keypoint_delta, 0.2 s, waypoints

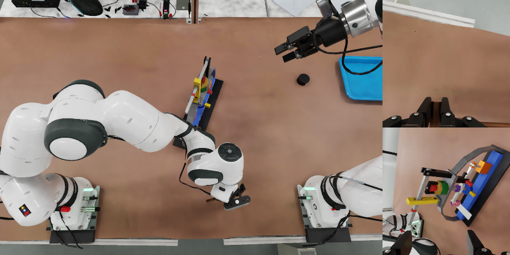R 286 594 475, -75 66 -6, 64 74 19, 70. L 157 987 61, 12 94 -33, -96 3 -28, 16. Camera 1046, 0 93 36, 100 0 0

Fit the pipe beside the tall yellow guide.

R501499500496497499502504500 L380366533564484488516492500
